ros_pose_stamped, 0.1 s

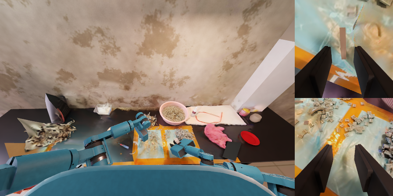R 408 -196 83, 55 33 -76, 52 -85 1, 29. L 485 51 28, 0 0 -100, -82 -57 0, 28. Base. Camera 58 2 857, 76 0 -65, 0 -100 0
right_pose: {position: {x: 0.4082, y: -0.1959, z: 0.0827}, orientation: {x: -0.903, y: -0.257, z: -0.331, w: 0.090}}
right_gripper: {position: 0.0288}
left_pose: {position: {x: 0.4855, y: 0.0511, z: 0.0281}, orientation: {x: 0.886, y: -0.464, z: -0.001, w: 0.002}}
left_gripper: {position: 0.0281}
base: {forward: 0.0000, left: 0.0000, turn_left: 0.000}

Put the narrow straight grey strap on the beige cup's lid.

right_pose: {position: {x: 0.4081, y: -0.1958, z: 0.0827}, orientation: {x: -0.903, y: -0.257, z: -0.331, w: 0.090}}
right_gripper: {position: 0.0290}
left_pose: {position: {x: 0.4871, y: 0.0502, z: 0.0252}, orientation: {x: 0.889, y: -0.458, z: -0.001, w: 0.003}}
left_gripper: {position: 0.0291}
base: {forward: -0.0002, left: 0.0003, turn_left: -0.001}
